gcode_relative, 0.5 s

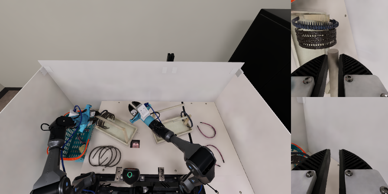R 402 49 278, 73 68 -7, 68 -72 13, 14. L 334 274 242, 63 -31 -72, 64 -31 70, 17. Camera -61 -38 923, 64 0 -77, 1 -100 1

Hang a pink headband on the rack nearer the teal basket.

T1 G91 G1 X-7.4 Y-52.8 Z21.0 A5.4 B9.3 C-6.7 S14.9
T2 G91 G1 X0.0 Y0.0 Z0.0 A0.0 B0.0 C0.0 S0.0
